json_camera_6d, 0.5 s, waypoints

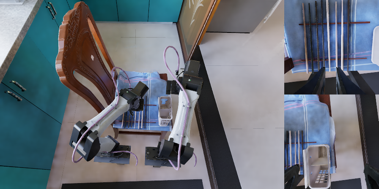R 190 -27 776, 4 4 100, 100 7 -4, 90. L -40 71 878, 4 22 98, 100 5 -5, 15. Camera 970, 0 -50 -87
{"right": {"position": [0.190, -0.027, 0.776], "rotation": [0.074, -0.997, 0.039, 0.997, 0.072, -0.040], "gripper": 0.090}, "left": {"position": [-0.040, 0.071, 0.878], "rotation": [0.059, -0.975, 0.215, 0.998, 0.050, -0.050], "gripper": 0.015}}

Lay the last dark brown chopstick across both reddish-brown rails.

{"right": {"position": [0.190, -0.027, 0.776], "rotation": [0.074, -0.997, 0.038, 0.997, 0.072, -0.040], "gripper": 0.090}, "left": {"position": [-0.042, 0.074, 0.884], "rotation": [0.060, -0.975, 0.215, 0.998, 0.056, -0.022], "gripper": 0.014}}
